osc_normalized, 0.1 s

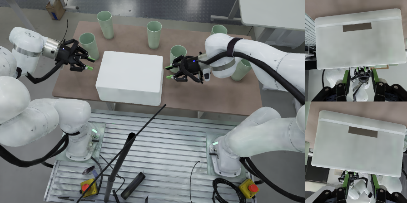R 290 -39 159, -7 86 -50, -98 -15 -13, 43. L 295 358 162, 2 -84 -54, 100 1 2, 42. Camera -270 2 974, 43 3 -90, 10 -100 2

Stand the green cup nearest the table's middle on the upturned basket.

[0.000, -0.002, 0.041, -0.088, -0.038, 0.026, -0.01, 0.003, 0.000, 0.048, 0.105, -0.002, 0.008, -0.01]
